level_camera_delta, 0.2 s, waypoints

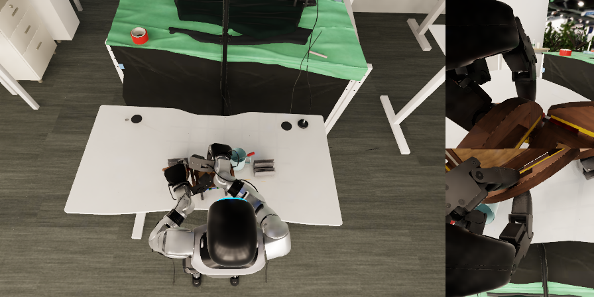R -28 977 492, -26 97 -1, -20 -4 98, 10, tips 5 75 128, 3 92 123, -44 44 62. L -135 1005 467, 0 85 52, 23 51 -83, 11, tips 18 -72 127, 17 -86 129, -33 -36 59. Camera 1129, 2 87 50, 100 -2 0

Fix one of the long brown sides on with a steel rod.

R499500500500500500490t500500500i500500500 L513499502501502500489i500500500
